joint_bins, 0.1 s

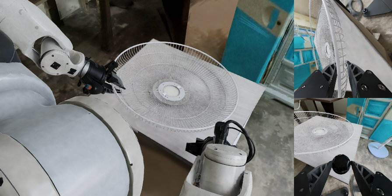R joints -110 -59 90 -111 15 40 18, 391 -225 89, 64 30 -71, 42 -91 0, 49. L joints 3 -39 53 -107 -1 19 7, 403 132 75, 51 -42 -75, -61 44 -66, 17. Camera -32 -323 758, 51 40 -76, 62 -78 1

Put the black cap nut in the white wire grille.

128 128 128 128 128 128 128 24 137 128 125 133 131 127 136 0
